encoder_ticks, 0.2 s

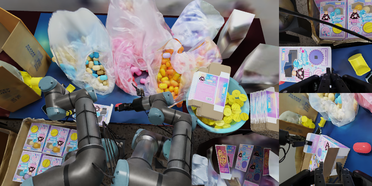R joints 71 -117 153 -95 -36 133, 235 121 130, -3 87 -50, 19 -48 -85, 34. L joints 110 -106 135 -114 -97 30, 249 365 112, -4 -15 -99, 17 97 -15, 2. Camera -103 0 1209, 38 0 -93, 0 -100 0
2861,720,3787,971,1643,3561,34,3299,843,3583,755,940,2395,2

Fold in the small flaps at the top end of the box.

2855,724,3799,978,1668,3605,34,3299,843,3583,755,940,2395,1
